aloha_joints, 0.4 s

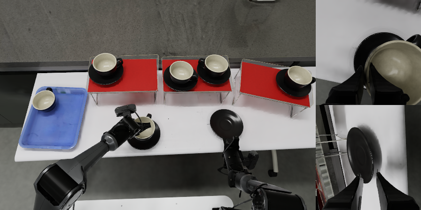R joints -10 86 -9 1 -38 91, 291 -348 55, 81 -16 -56, -55 11 -83, 22. L joints -39 106 -75 15 51 -61, 340 69 101, 33 3 -95, 22 -97 5, 8. Camera 1 0 936, 48 -5 -88, -4 -100 3
[-0.683, 1.852, -1.317, 0.268, 0.895, -1.061, 0.08, -0.177, 1.504, -0.161, 0.015, -0.672, 1.592, 0.22]

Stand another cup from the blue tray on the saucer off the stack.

[-0.684, 1.871, -1.345, 0.280, 0.887, -1.080, 0.00, -0.174, 1.547, -0.170, 0.018, -0.672, 1.593, 0.23]
